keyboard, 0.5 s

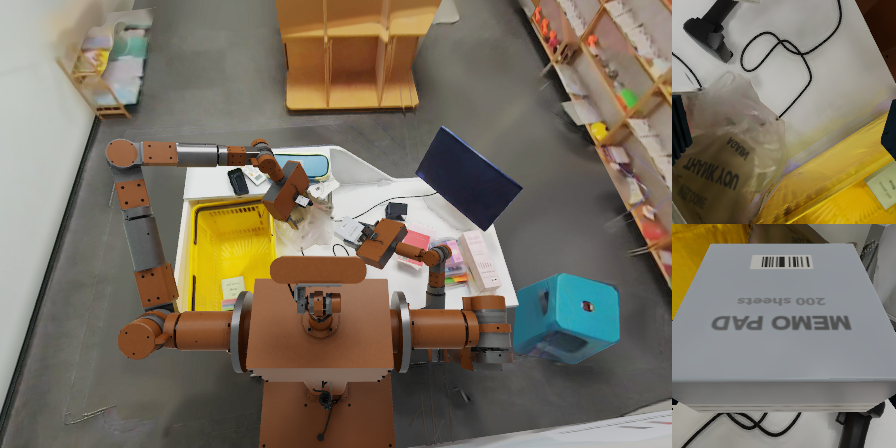R 70 1117 558, -71 48 51, 58 0 81, 75. L -103 1027 584, 31 94 -14, -43 0 -90, 88. Camera 1370, 1 88 47, 100 -1 0

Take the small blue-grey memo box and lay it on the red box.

R> d134 f31 w15 k1 e22 l1 x41 L> r1
